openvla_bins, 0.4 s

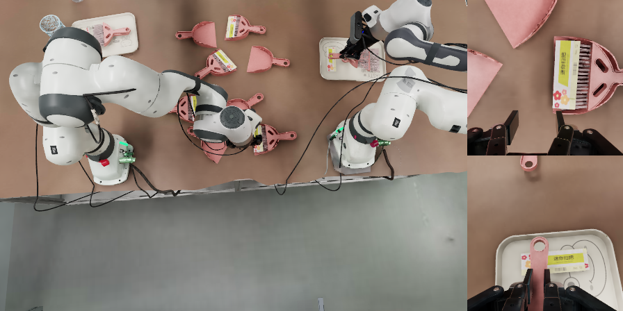R 481 -445 1190, -36 16 92, 12 -97 22, 17. L 53 -40 1118, 16 20 97, 98 -12 -14, 51. Camera 1161, -1 -22 -98

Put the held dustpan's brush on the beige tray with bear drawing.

172 118 135 131 117 126 0 128 128 129 128 128 128 146
